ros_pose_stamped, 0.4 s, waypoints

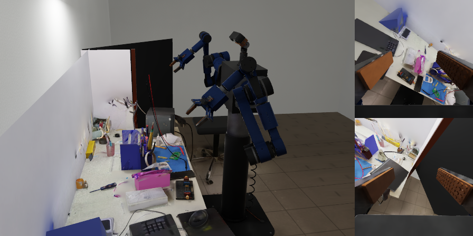R 314 -506 459, 76 1 -65, 31 -89 35, 75. L 312 473 429, 73 7 -68, 44 -81 39, 75. Camera 508 1776 918, -10 -93 -34, -99 10 0
right_pose: {position: {x: 0.3136, y: -0.5060, z: 0.4589}, orientation: {x: 0.881, y: 0.219, z: 0.409, w: 0.096}}
right_gripper: {position: 0.0746}
left_pose: {position: {x: 0.3119, y: 0.4730, z: 0.4285}, orientation: {x: 0.868, y: 0.296, z: 0.388, w: 0.095}}
left_gripper: {position: 0.0754}

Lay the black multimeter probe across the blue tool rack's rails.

right_pose: {position: {x: 0.3136, y: -0.5060, z: 0.4589}, orientation: {x: 0.880, y: 0.219, z: 0.410, w: 0.096}}
left_pose: {position: {x: 0.3060, y: 0.3837, z: 0.3506}, orientation: {x: 0.862, y: 0.392, z: 0.318, w: 0.047}}
left_gripper: {position: 0.0709}
